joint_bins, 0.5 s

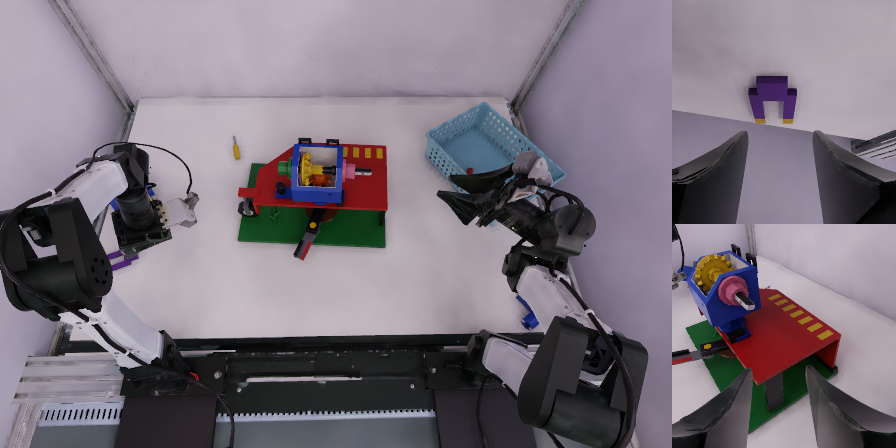R joints -20 67 23 63 -71 18, 296 -240 251, 61 78 12, 79 -61 0, 39. L joints 12 104 68 -58 -14 77, 276 438 61, -9 22 -97, -91 -41 -1, 46. Camera -89 -10 837, 47 -2 -88, -2 -100 1

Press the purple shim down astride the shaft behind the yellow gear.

128 128 128 128 128 128 117 128 130 129 128 127 129 137
